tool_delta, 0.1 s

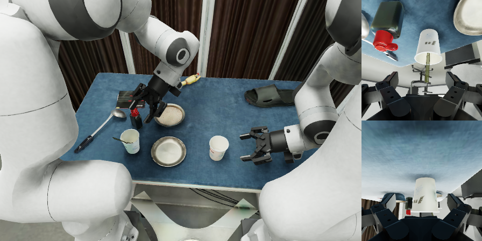R 229 683 437, -84 53 14, -16 1 -99, 85. L -153 598 527, -59 63 -50, 68 5 -73, 78. Camera 746, 0 77 64, 100 0 0

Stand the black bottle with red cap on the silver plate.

R478509467498497501501 L531491467495506503506
